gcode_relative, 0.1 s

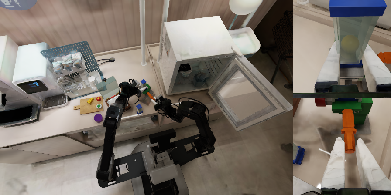R 397 -93 97, 84 33 -44, 37 -93 1, 15. L 514 -45 120, 36 -87 -34, -93 -38 -1, 30. Camera -51 93 1136, 41 -12 -90, -28 -96 0

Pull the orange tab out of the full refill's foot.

T1 G91 G1 X0.0 Y0.0 Z0.0 A0.0 B0.0 C0.0 S0.0
T2 G91 G1 X0.0 Y0.0 Z0.0 A0.0 B0.0 C0.0 S16.7
